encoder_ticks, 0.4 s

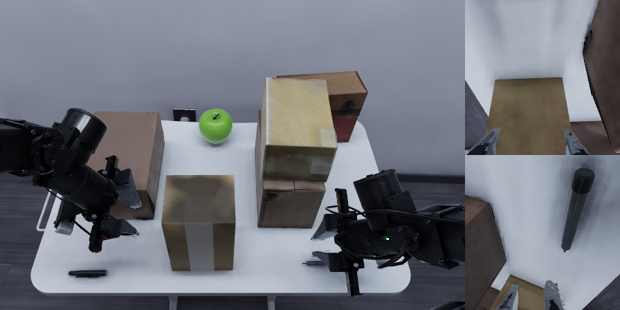R joints 21 66 16 -9 -15 107, 201 -178 68, 33 42 -85, -93 -3 -38, 21. L joints -19 84 41 -33 23 -111, 233 149 107, 6 -45 -89, 100 0 7, 44. Camera -120 -4 698, 65 -3 -76, -2 -100 2
2286,2800,2226,1942,1877,3270,21,1828,3004,2519,1676,2304,789,44

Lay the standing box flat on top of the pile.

2492,2833,2142,2277,2079,3365,7,1828,3004,2519,1676,2304,789,45
